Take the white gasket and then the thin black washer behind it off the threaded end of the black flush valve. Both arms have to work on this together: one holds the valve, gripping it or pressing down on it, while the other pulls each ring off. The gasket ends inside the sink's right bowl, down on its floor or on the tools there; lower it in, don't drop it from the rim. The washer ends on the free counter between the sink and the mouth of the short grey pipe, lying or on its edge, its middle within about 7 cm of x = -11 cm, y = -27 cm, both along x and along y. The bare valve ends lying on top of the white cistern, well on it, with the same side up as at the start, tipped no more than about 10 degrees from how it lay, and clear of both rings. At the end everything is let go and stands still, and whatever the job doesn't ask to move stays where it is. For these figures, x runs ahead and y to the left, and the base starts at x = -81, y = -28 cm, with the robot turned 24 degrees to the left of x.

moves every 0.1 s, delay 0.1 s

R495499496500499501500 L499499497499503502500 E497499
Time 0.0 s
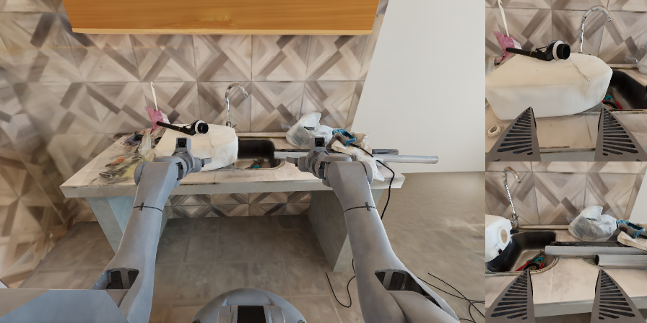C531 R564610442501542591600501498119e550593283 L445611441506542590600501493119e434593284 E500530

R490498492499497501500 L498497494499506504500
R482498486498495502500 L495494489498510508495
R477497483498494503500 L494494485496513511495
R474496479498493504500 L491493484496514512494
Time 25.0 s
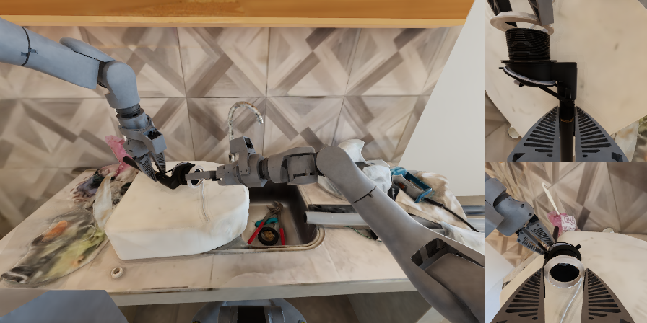C529 R462589383417538540555546570073e578586288 L429596392499598518438513423026e407476299 E500530

R506502493
R506502494
R506502493
R504502494
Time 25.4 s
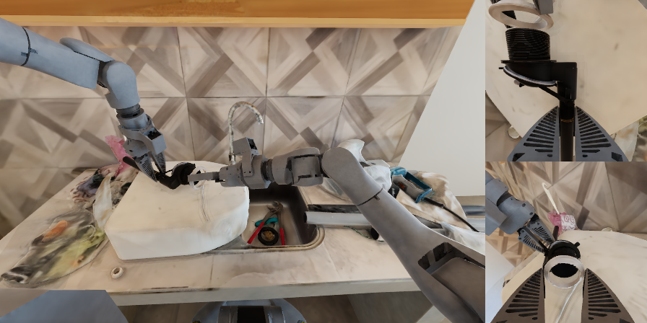C529 R464589381417539540555546570073e580586286 L429596392499598518438513423026e407476299 E500530

R502502496
R500502498
R500501498
R500501498
hold
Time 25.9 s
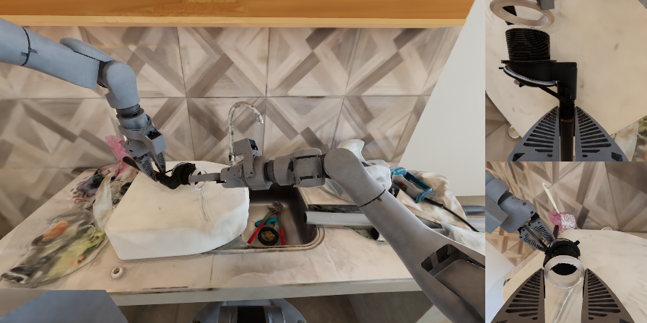C529 R464590380417539540555546570073e581586286 L429596392499598518438513423026e407476299 E500530

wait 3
R510488496499501499500
R519476493499502497500
R528484496499504494500
R533495500499506491500
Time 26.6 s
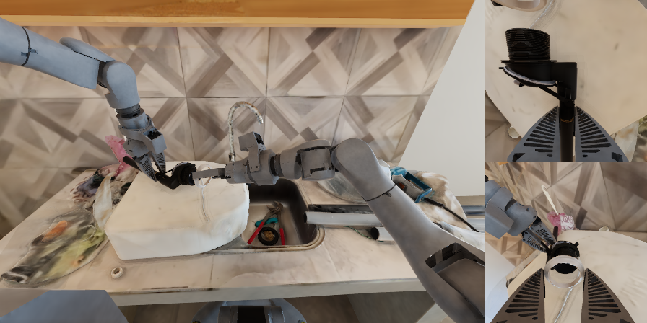C529 R470585378419542541558546567073e582585287 L429596392499598518438513423026e407476299 E500530

R535499502498508490500e521488507
R535499502498508490500e528484509
R540499508499509490500
R538499507499508490500
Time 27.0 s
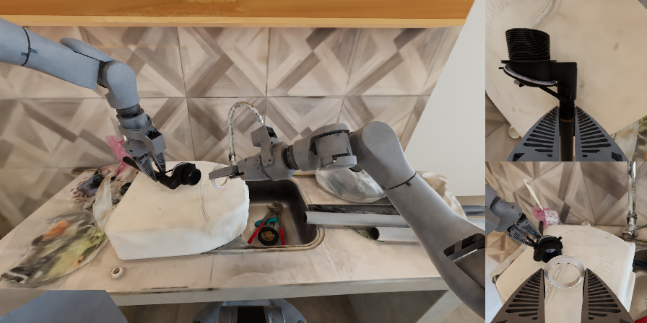C529 R484586378430554547570540558073e589581289 L429596392499598518438513423026e407476299 E500530

R536499505499508490500e530477508
R537499506499509490500e534473508
R540497509499509490500
R539498508499509490500
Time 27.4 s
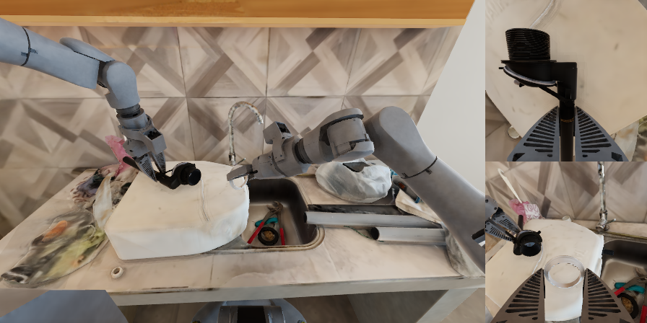C529 R499587378444565552581532549073e600572292 L429596392499598518438513423026e407476299 E500530

R539498507499509490500
R543493511500510490500
R543492514500510490500
R543491516501510490500
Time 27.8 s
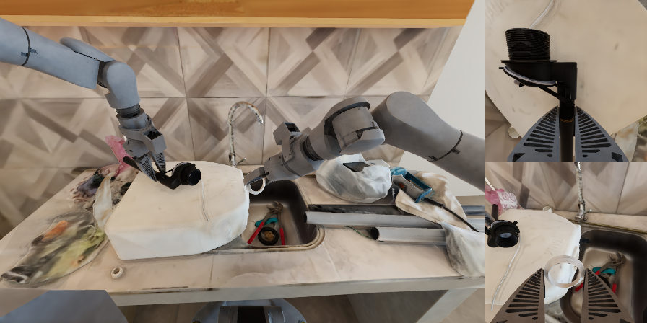C529 R512592377459575552589522539073e614554294 L429596392499598518438513423026e407476299 E500530

R540488517502510491500
R537491519501509492500
R534494522500508492500
R533501520499508492500
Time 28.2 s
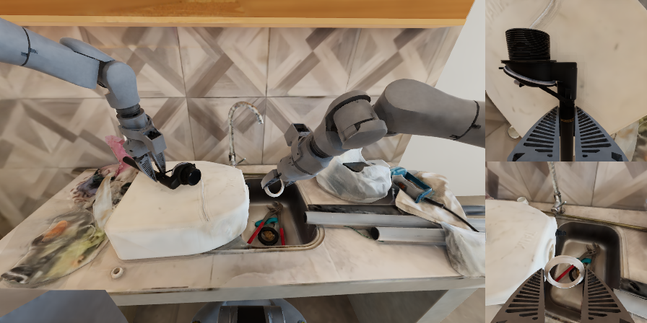C529 R528596379476582552596511528073e621535295 L429596392499598518438513423026e407476299 E500530

R523505523500507493500
R516513524499506495500e490483515
R512520522497505495500
R507510515499502497500
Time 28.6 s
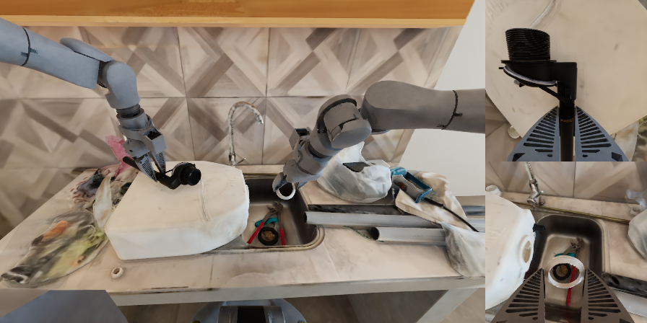C529 R538603385488586550598503519073e620526299 L429596392499598518438513423026e407476299 E500530

R501516512498501499500
R500528514496501499500e488495513
R499536515496501498500e484495517
R497513516
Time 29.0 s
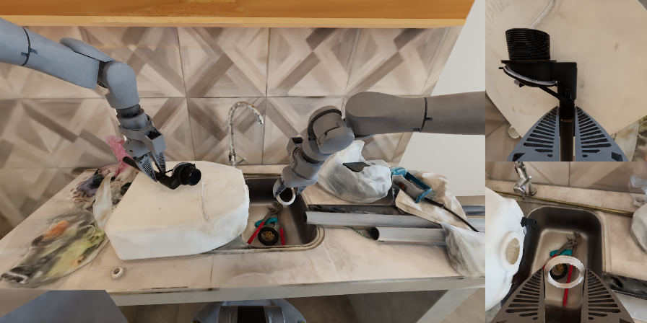C529 R539614389491589545599501516073e615526304 L429596392499598518438513423026e407476299 E500530

R497514516500500500500
R499525517498500500500
R500535515496501499500e481503516
R499523509e486497512
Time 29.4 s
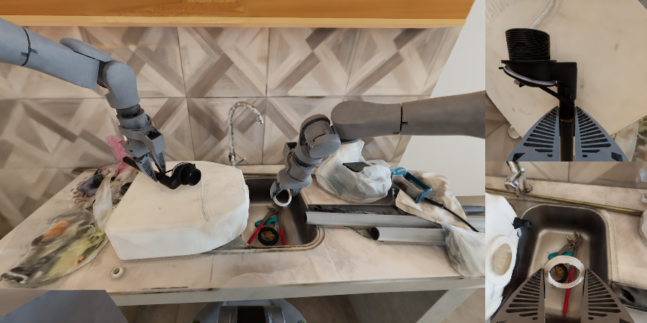C529 R538623395492590542599502516072e610527308 L429596392499598518438513423026e407476299 E500530

R496517514
R497523518500500500500
R499535517498500499500
R499524509
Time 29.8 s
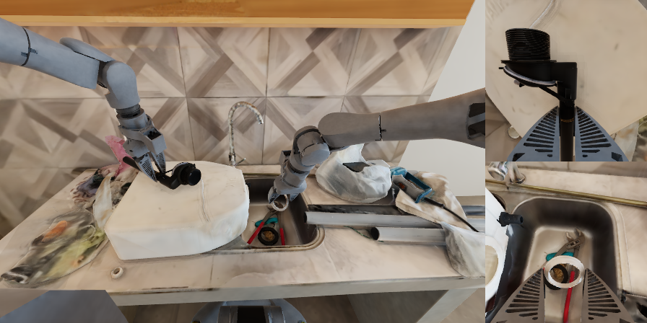C529 R537632400492591540599502515072e605529312 L429596392499598518438513423026e407476299 E500530

R499524508499500499506
R499529513
R499536514
R499524508
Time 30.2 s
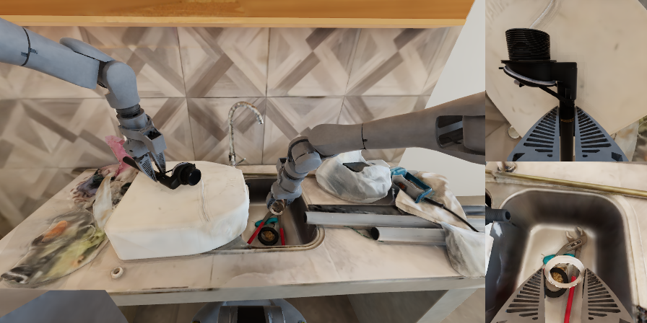C529 R536643405493592539599502514072e599534315 L429596392499598518438513423026e407476299 E500530

R500524508
R500526512
R500528510
R499523508
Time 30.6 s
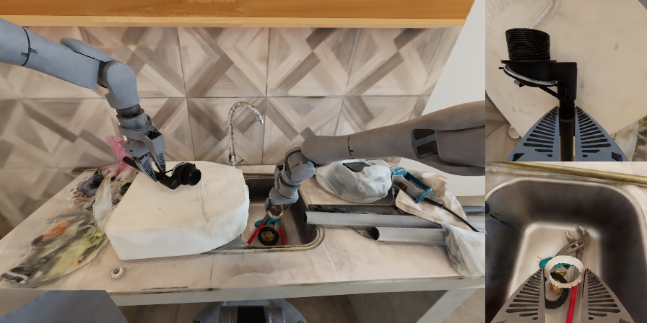C529 R536652409493592539599502514072e593539317 L429596392499598518438513423026e407476299 E500530

R500516505
R500513505
R501512505
R501511504
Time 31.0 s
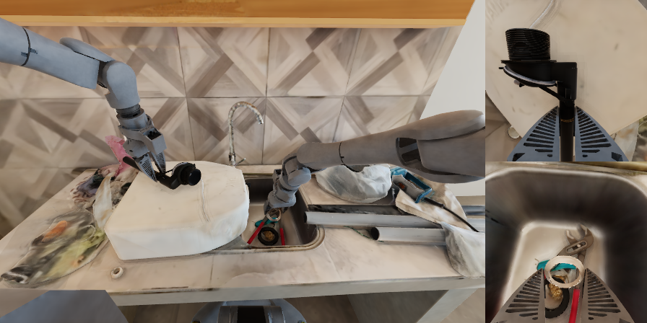C529 R535658411493592539599502514072e589543317 L429596392499598518438513423026e407476299 E500530

R501510503
R501508503
R501508503
R501508503
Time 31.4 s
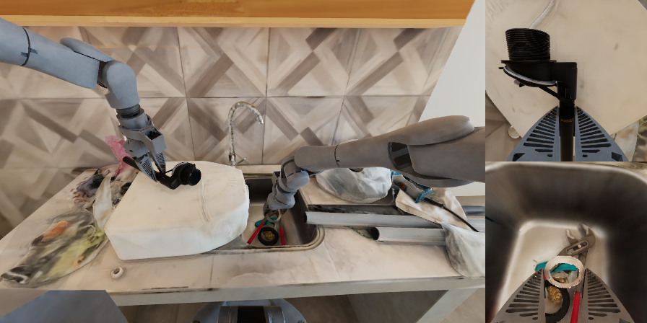C529 R535661413493592539599502514072e586545317 L429596392499598518438513423026e407476299 E500530

R502508503
R502505502
R502503501
R502501501
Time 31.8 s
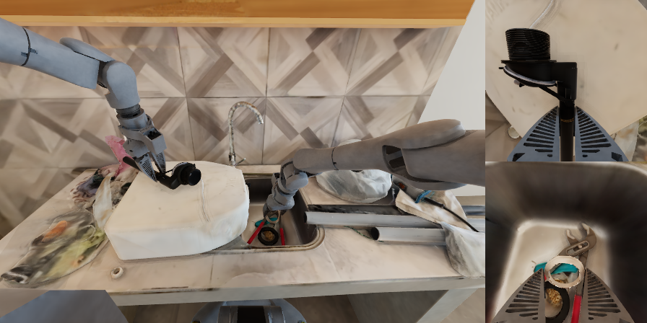C529 R535663413493592539599502514072e584547318 L429596392499598518438513423026e407476299 E500530

R502501501
R502501501
R502501501
hold
R501503500
R500505500
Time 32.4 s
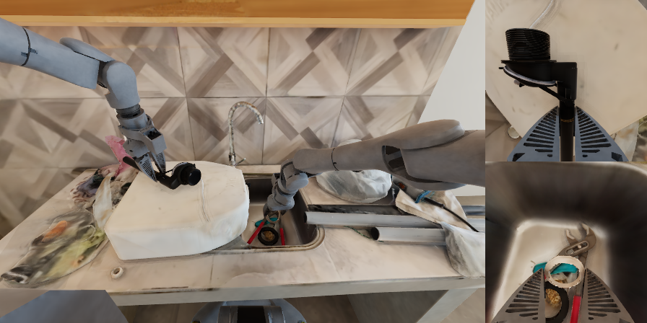C529 R535664413493592539599501515072e584547317 L429596392499598518438513423026e407476299 E500530

R500504500
R500504501
R500506501
R500505501
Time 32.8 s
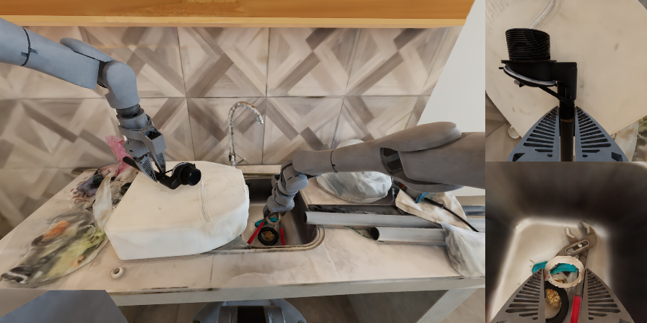C529 R535666413493592539599501515072e584548317 L429596392499598518438513423026e407476299 E500530

R500504501
R500505502
R500504502
R499504502
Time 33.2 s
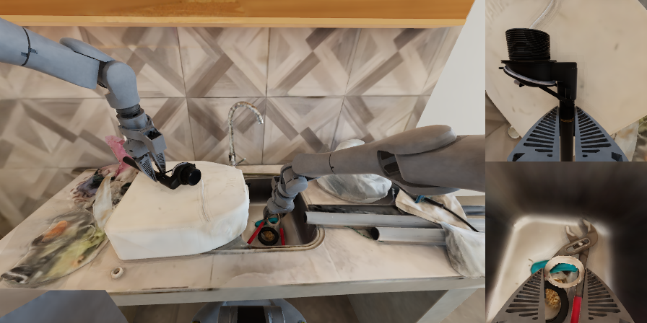C529 R535668413493592539599501515072e583549317 L429596392499598518438513423026e407476299 E500530

R500505502
R500503501
R500503502
R500505502
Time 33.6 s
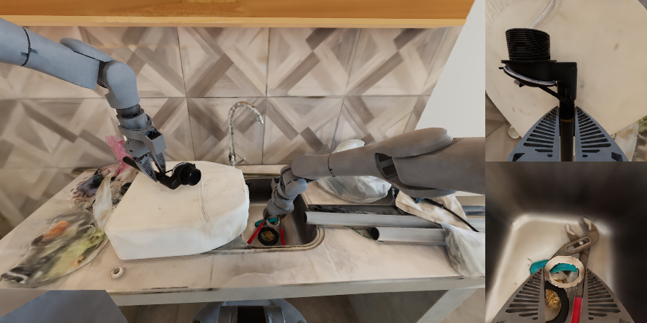C529 R535669413493592539599501515072e582550317 L429596392499598518438513423026e407476299 E500530

R500500500
R500500500
R501499502
R501499503
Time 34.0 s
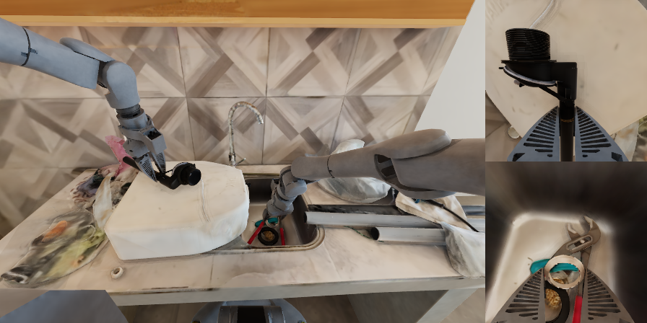C529 R535670413493592539599501515072e582550317 L429596392499598518438513423026e407476299 E500530

R500499502
R500499502
R501499502
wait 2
R500499501500500500515
R500499501500500500515
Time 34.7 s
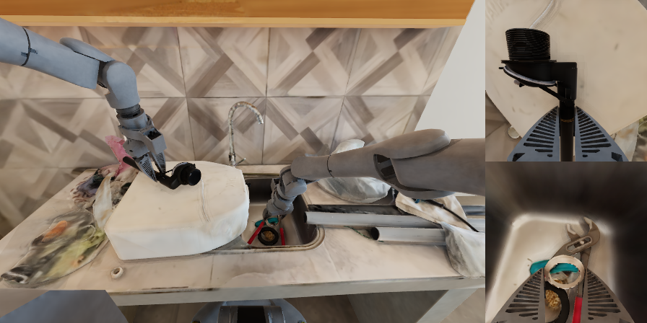C529 R535670413493592539599501515074e581550317 L429596392499598518438513423026e407476299 E500530

R499499501500500500509
R499500500
hold
hold
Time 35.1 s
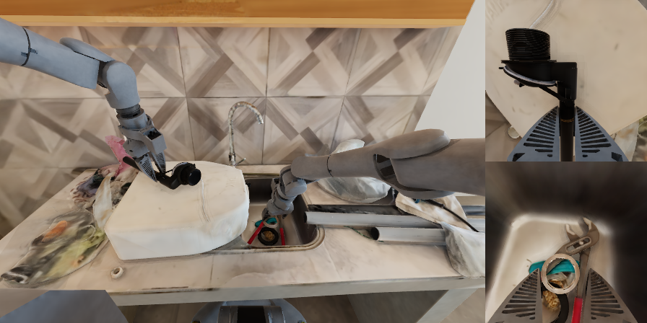C529 R535670413493592539599501515084e582550317 L429596392499598517438513423026e407476299 E500530

R500485493
R502470486
R505452485
R505444483
R505440482
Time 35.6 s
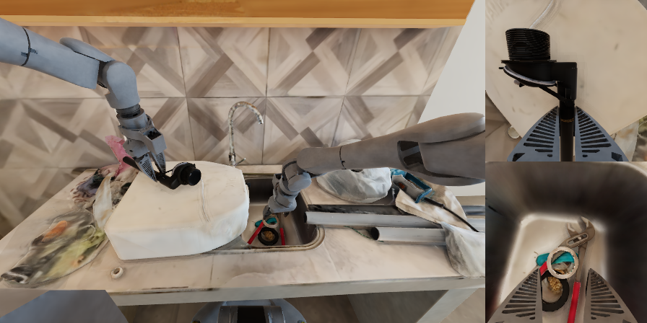C529 R536658406493592538599501516084e592542316 L429596392499598518438513423026e407476299 E500530

R505441481e534477488
R505440481503500501500e532480485
R508445477
R507444478504500501500
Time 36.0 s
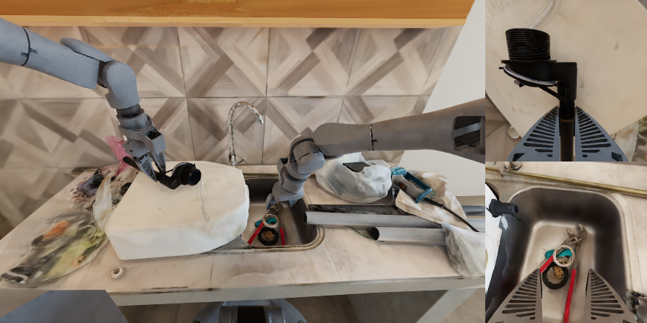C529 R537636397493592539599501515084e605532311 L429596392499598517438513423026e407476299 E500530

R505441481506500501500
R505442480507500501500
R504440481508499502500
R497442480508498504500e524474474
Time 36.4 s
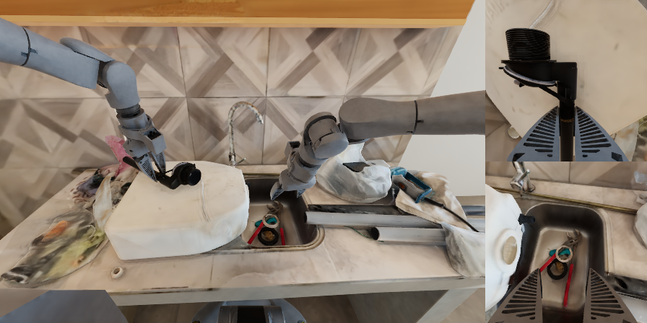C529 R538614388491589546599501517084e615524303 L429596392499598517438513423026e407476299 E500530

R490443480508496506500e521475474
R473447485508492509500
R461456487507490512500
R460473492505489512500
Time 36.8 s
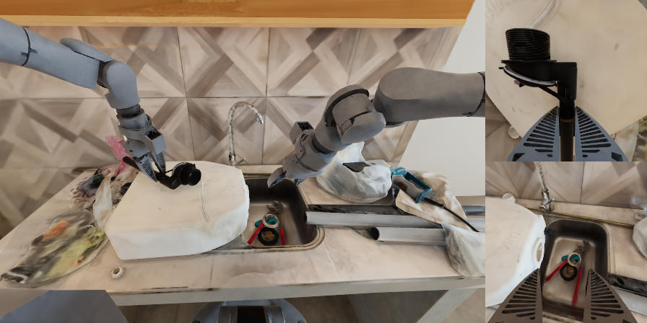C529 R530593380478582552596509525084e623517295 L429596392499598517438513423026e407476299 E500530

R464485496503490510500
R467492496502491509500
R466496497502491509500
R465498498501491509500
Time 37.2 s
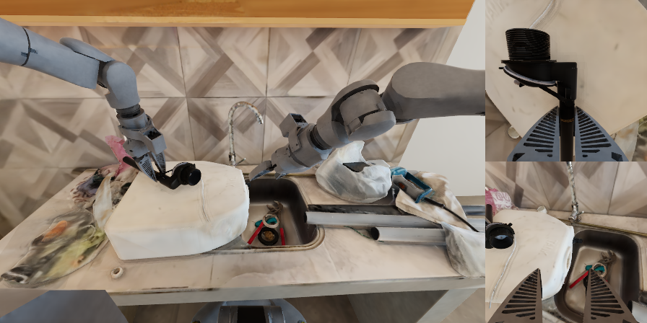C529 R514586377459575551589522539084e624518293 L429596392499598517438513423026e407476299 E500530

R466499500501491509500
R465498500501491509500
R464499500501491509500
R464499500501491509500
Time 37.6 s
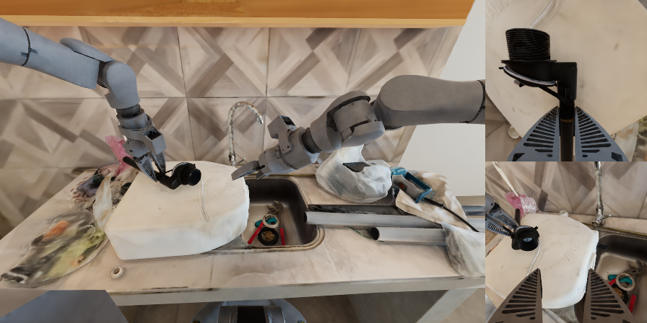C529 R500585376443568546580533551084e623521295 L429596392499598517438513423026e407476299 E500530

R465500500501491509500
R464499500502491510500
R464499500501491509500
R464503502501492508500
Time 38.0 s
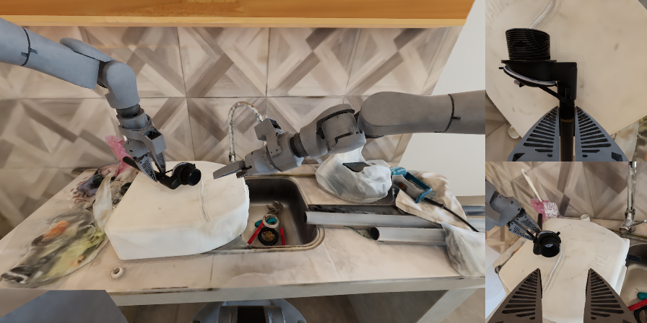C529 R485584376429559538567542561084e619524299 L429596392499598517438513423026e407476299 E500530

R463504505501493507500
R462506505501493507500
R475504504501495505500e486516511
R480508508e485516511
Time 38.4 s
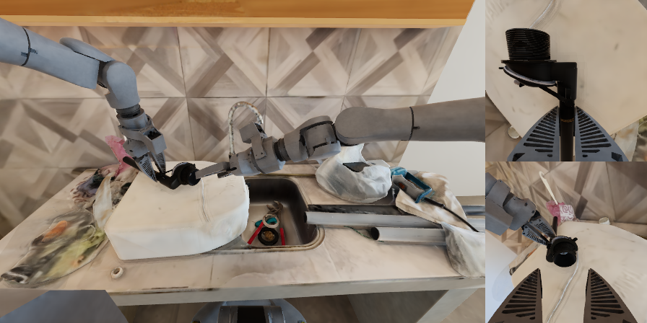C529 R471584377420550532556547568084e613528306 L429596392499598517438513423026e407476299 E500530

R482514511
R481514510
R483509510
R487505508
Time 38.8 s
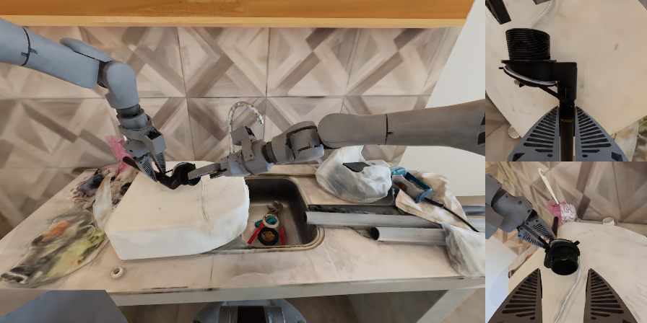C529 R464588382419550530555548568084e607532310 L429596392499598517438513423026e407476299 E500530

R489503506
R490501506
R491500506
R493500505
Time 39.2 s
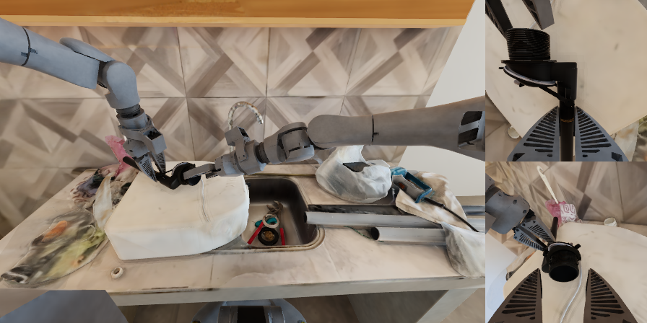C529 R460589384419550530555547569084e603533313 L429596392499598517438513423026e407476299 E500530

R493500505
R493500505
R493500504
R495500502
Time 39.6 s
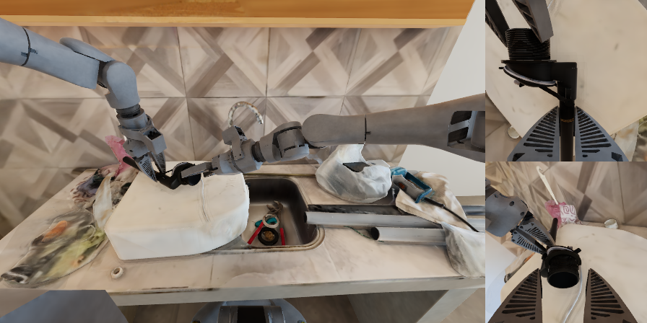C529 R458590386419550531555547569084e601534314 L429596392499598517438513423026e407476299 E500530

R497500501
hold
hold
hold
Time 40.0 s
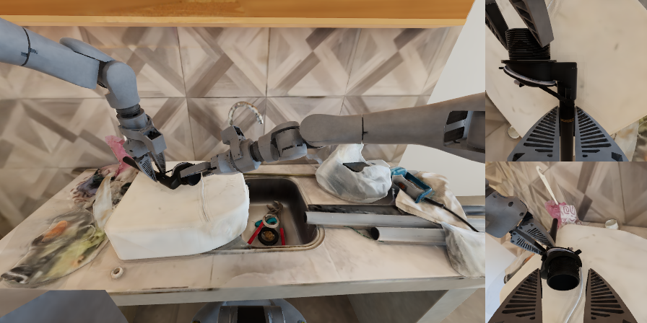C529 R457590387419550531555547569084e599534315 L429596392499598517438513423026e407476299 E500530

R493500504
R488501508501500499500
R485502508
R486502509
R492502505500500500495
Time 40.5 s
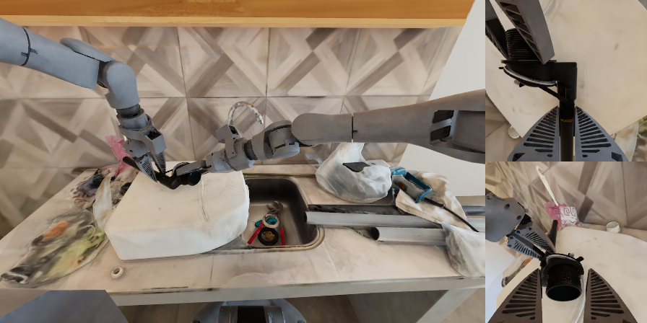C529 R453590390419550531555546569084e595534317 L429596392499598517438513423026e407476299 E500530

R496501500500500500495
R499501499500500500493
R499500500500500500493
R500500500500500500493
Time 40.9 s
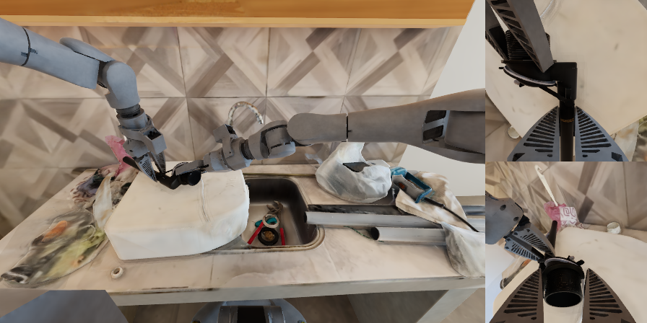C529 R452590391419550531555546569076e594534318 L429596392499598517438513423026e407476299 E500530

R500501500500500500493
R500501500500500500495
R501501501500500500495
R505501498500501500507
